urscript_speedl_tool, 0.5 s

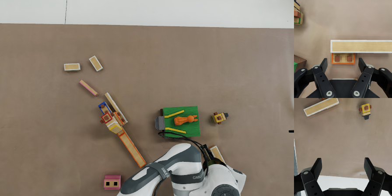R 445 557 -55, 0 100 1, -9 -1 100, 79. L 284 822 -133, 24 96 12, 44 0 -90, 76. Camera 864, 2 99 15, 100 -2 0

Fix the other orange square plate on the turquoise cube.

speedl(in_tool([-0.001, 0.002, 0.001, 0.00, 0.00, 0.00]), a=5) # right
rq_move(25) # right
speedl(in_tool([-0.005, 0.000, 0.031, -0.01, -0.03, 0.00]), a=5) # left
rq_move(34) # left
